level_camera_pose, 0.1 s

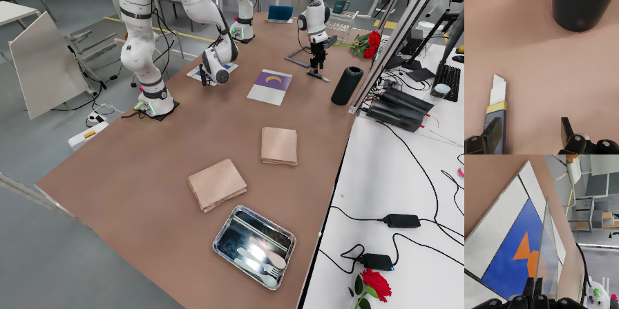R -136 692 1190, -23 41 88, -11 -91 39, 6. L 539 684 1166, 30 91 -28, -68 0 -73, 65. Camera 767, -1 80 59, 100 1 0
R466673548477541588489409539006 L635671541530591472432500427065

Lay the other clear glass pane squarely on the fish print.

R465677548475547585488411545000 L635671541530591472432500427066
